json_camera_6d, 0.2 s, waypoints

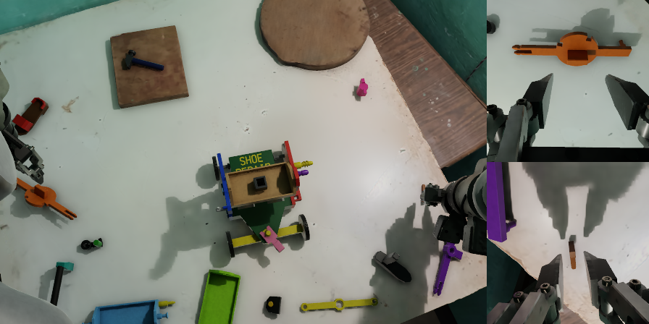R 380 73 918, 3 8 100, -99 -12 4, 23. L -410 23 859, -5 49 87, -86 -47 21, 52. Camera 922, 0 -33 -94
{"right": {"position": [0.380, 0.073, 0.918], "rotation": [-0.124, 0.989, -0.080, -0.992, -0.122, 0.036], "gripper": 0.023}, "left": {"position": [-0.410, 0.023, 0.859], "rotation": [-0.511, 0.733, -0.449, -0.858, -0.469, 0.212], "gripper": 0.052}}

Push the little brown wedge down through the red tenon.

{"right": {"position": [0.380, 0.075, 0.926], "rotation": [-0.127, 0.989, -0.081, -0.992, -0.124, 0.037], "gripper": 0.022}, "left": {"position": [-0.410, 0.023, 0.859], "rotation": [-0.512, 0.733, -0.449, -0.858, -0.468, 0.213], "gripper": 0.051}}
